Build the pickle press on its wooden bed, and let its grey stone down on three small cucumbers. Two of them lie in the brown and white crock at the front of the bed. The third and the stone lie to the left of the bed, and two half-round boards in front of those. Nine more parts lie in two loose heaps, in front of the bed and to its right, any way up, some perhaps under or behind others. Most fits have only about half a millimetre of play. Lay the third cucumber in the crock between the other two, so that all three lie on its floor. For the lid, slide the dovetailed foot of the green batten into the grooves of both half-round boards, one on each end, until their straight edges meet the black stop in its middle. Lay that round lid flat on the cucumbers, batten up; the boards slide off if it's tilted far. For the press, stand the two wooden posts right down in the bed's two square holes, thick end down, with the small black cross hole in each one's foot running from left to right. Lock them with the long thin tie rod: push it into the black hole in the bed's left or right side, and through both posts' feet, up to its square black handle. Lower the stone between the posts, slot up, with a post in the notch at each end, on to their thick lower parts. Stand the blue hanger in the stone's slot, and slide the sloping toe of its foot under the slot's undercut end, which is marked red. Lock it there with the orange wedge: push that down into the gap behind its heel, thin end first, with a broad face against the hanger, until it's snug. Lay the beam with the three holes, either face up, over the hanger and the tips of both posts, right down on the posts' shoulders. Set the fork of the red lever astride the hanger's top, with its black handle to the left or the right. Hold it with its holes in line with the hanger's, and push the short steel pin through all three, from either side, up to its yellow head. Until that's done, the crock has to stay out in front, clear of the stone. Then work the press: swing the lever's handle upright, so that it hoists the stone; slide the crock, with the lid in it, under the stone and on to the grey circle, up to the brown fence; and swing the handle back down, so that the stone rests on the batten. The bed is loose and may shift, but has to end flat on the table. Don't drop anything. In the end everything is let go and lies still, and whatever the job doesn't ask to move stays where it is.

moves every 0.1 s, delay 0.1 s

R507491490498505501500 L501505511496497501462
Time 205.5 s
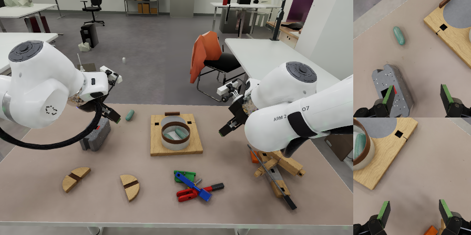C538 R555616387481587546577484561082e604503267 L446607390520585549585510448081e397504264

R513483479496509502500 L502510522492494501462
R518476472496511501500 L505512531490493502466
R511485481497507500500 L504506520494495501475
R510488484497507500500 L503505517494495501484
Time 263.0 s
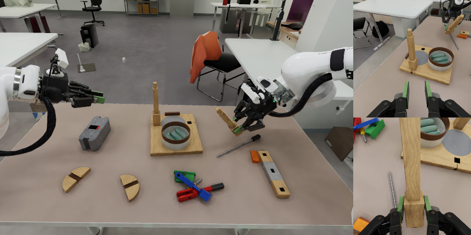C538 R559620394432572491472486595033e649524301 L445586388580543542547500411031e330543269

R473499515494502512490
R472500515494502511490
R471498515494502512490
R473499514495502512490
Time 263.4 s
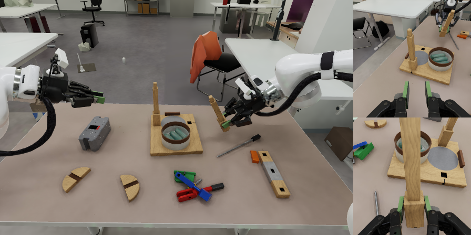C538 R547618401419558489478488597033e653534311 L445586388580543542547500411031e330543269

R473501515494502512490
R472499515494503513490
R473500514495502511490
R472502514495502511490
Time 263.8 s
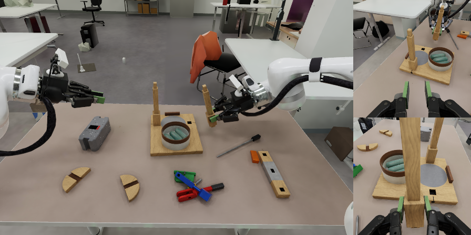C538 R536617408410542489484492598033e655547321 L445586388580543542547500411031e330543269

R473499514494502511490e500537522
R473499514495502511490e499538521
R484503507497501506490
R488502504497500505490
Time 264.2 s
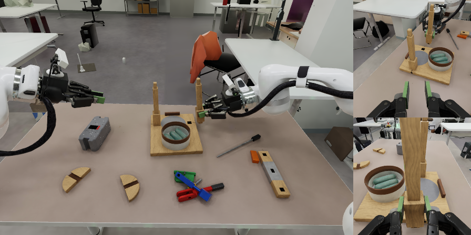C538 R527616413404528491489495599033e655559328 L445586388580543542547500411031e330543269

R488500504497500505490
R485501505497500506490
R487503504497500505490
R490502503498500503490
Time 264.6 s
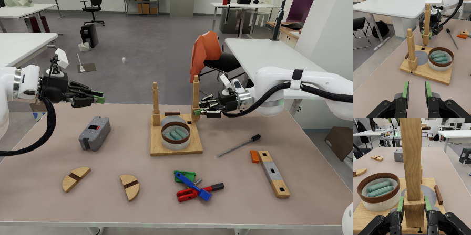C538 R523615416403520491490498599033e654564331 L445586388580543542547500411031e330543269

R491502502498500503490
R491503501498500503490
R491503502498500503490
R491503502498500503490
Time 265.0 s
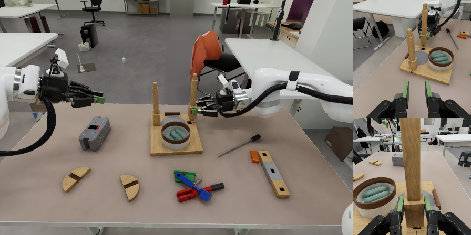C538 R521615418402516492491499600033e653567333 L445586388580543542547500411031e330543269

R493502500
R495503498
R497503497
R498503497
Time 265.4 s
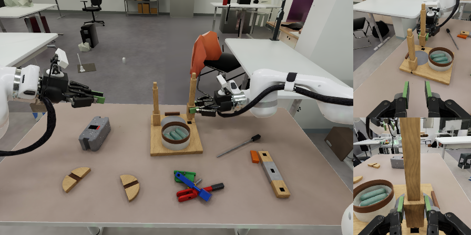C538 R519615418401515492491499600033e652569334 L445586388580543542547500411031e330543269

R498502498
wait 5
R501501500
R501500501501500500490
R501503501
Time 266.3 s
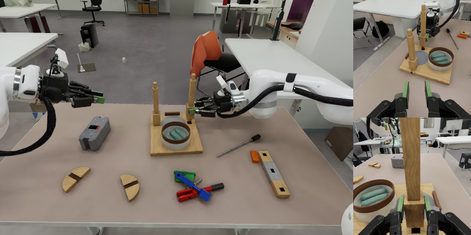C538 R519615418402515491491500600033e652570334 L445586388580543542547500411031e330543269

R500506500
R500506500
R500506500
R500506501
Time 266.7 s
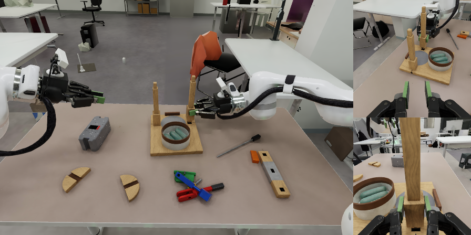C538 R519617418401515491491499600033e652571334 L445586388580543542547500411031e330543269

R500506500
R500506501
R500506501
R500506501
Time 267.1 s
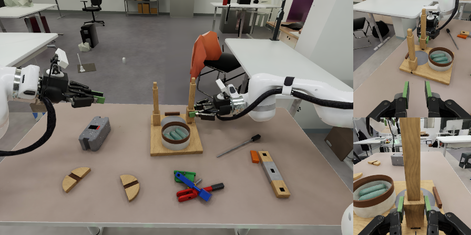C538 R519620418401515491491499600033e652572335 L445586388580543542547500411031e330543269

R500506500
R500507500
R500506500
R500507500
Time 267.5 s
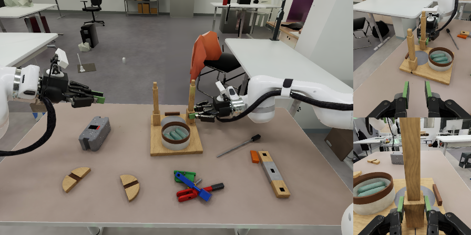C538 R519622418401515491491499600033e652573335 L445586388580543542547500411031e330543269

R500507500
R500506500
R500505500
R500505500
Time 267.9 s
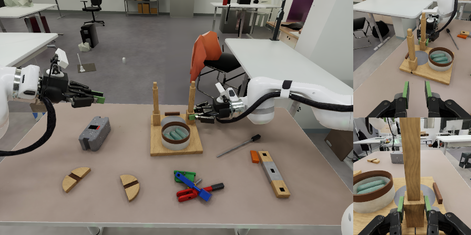C538 R519623418401514491491499600033e652574335 L445586388580543542547500411031e330543269

R500505500
R500505500
R500505500
R500505500
R500505500
R500505500
R500502500
R500500500
R500500500500500500514
R500500500500500500514
R500500500500500500514
R500500500500500500507
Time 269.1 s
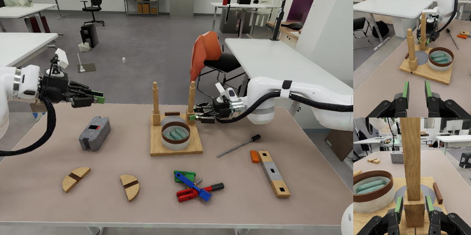C538 R519623418401514491491499600047e652574335 L445586388580543542547500411031e330543269

hold
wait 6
R509494501
R518488502
R528482502
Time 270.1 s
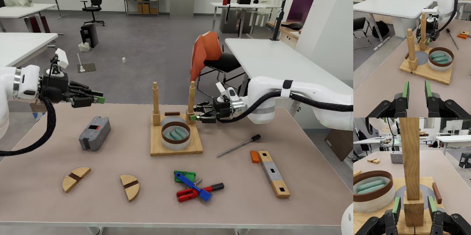C538 R522621419401514491491499600047e653572334 L445586388580543542547500411031e330543269

R529481501
R516489499
R503497498
R496502498
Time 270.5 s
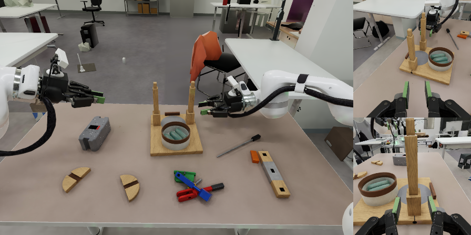C538 R530616419401514491490499600047e657569330 L445586388580543542547500411031e330543269

R498501501
hold
hold
hold
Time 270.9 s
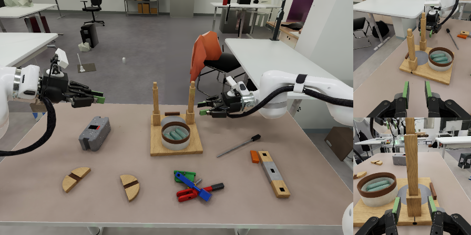C538 R530616419401514491491499600047e657569330 L445586388580543542547500411031e330543269

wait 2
R515502496501497498487
R529504492502495496487
R540504490502494494490
R522502494501496496500
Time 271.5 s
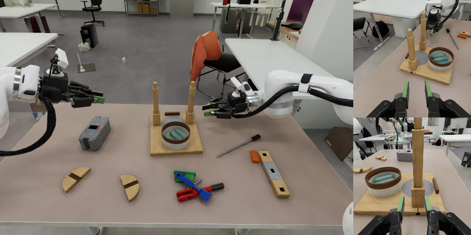C538 R540617416403518486485498599033e659567328 L445586388580543542547500411031e330543269

R517504494500496496500
R523507493501495495500
R537505491502493493500
R524500494501496496500
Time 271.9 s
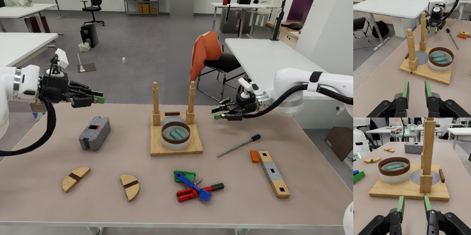C538 R548619413405524480479497598033e660564325 L445586388580543542547500411031e330543269

R519503495501496496500e504498496
R523507494502495495500e504499496
R537505492502494494500
R524501494500496497500
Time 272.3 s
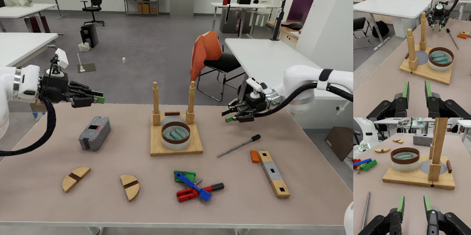C538 R561621410409531474471497596033e662561322 L445586388580543542547500411031e330543269

R519502494501496496500
R523506494502494495500
R537505492502493494500
R524501495501496497500
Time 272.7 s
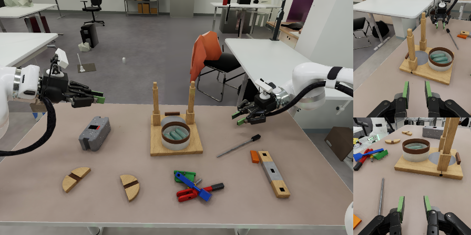C538 R572622407413537467464497593033e664559320 L445586388580543542547500411031e330543269

R519503495501497496500
R524506493502495494500
R534504492502494494500e503498496
R523501495501496497500e503502497
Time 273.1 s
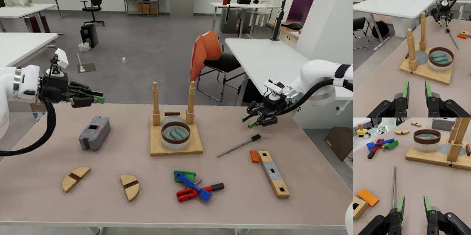C538 R583623404418544463458497591033e664557318 L445586388580543542547500411031e330543269

R515503496500497498500
R513503497501497497500
R517501498501497497500
R514501497501497497500
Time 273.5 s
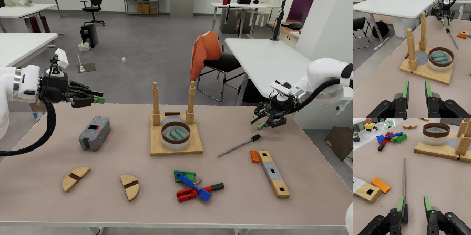C538 R589624402421546460454498589033e665557317 L445586388580543542547500411031e330543269

R511502497501498498500
R508502499501499498500
R508501499500499498500
R508501498
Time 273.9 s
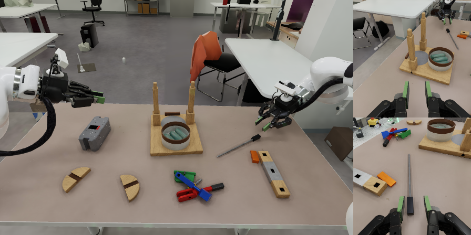C538 R592625401422548459452498588033e665557316 L445586388580543542547500411031e330543269

R507501499500498498500
R508501499
R504500500
R502501500
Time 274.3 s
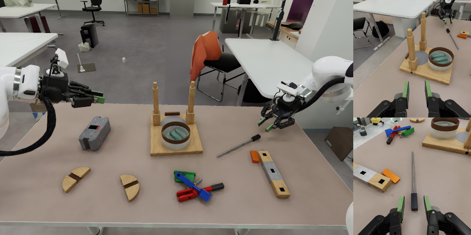C538 R595625400424549458451499587033e665556316 L445586388580543542547500411031e330543269

hold
hold
hold
hold
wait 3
